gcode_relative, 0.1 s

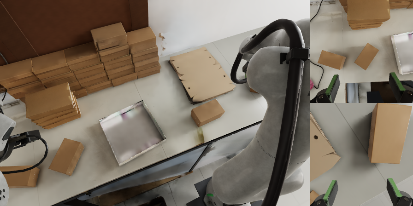R 414 -683 147, 3 -11 -99, -51 -86 7, 85. L 349 331 402, 46 1 -89, -1 -100 -2, 86. Camera 13 35 975, 47 -19 -86, -37 -93 0

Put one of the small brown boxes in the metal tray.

T1 G91 G1 X1.8 Y-10.0 Z-6.9 A-0.1 B0.6 C-0.9 S85.5
